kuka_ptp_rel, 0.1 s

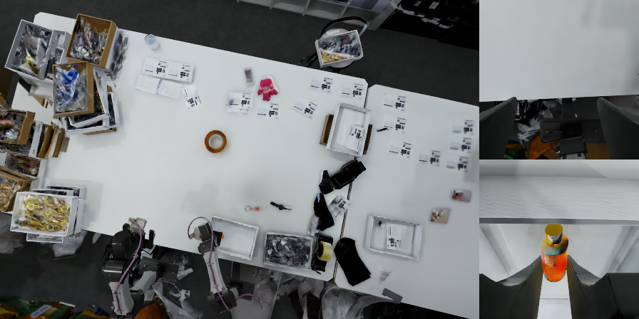R joints 35 108 74 -57 0 -55, 274 -71 37, -2 0 -100, 100 -1 -2, 25. L joints 11 86 111 -87 6 10, 280 272 307, 48 -2 -88, -2 -100 1, 87. Camera 658 -103 1503, 5 2 -100, 23 -97 0

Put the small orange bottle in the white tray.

R: PTP_REL {A1 -0.03, A2 0.18, A3 -0.43, A4 0.61, A5 0.00, A6 -0.03}
R: GRIP(0.2)
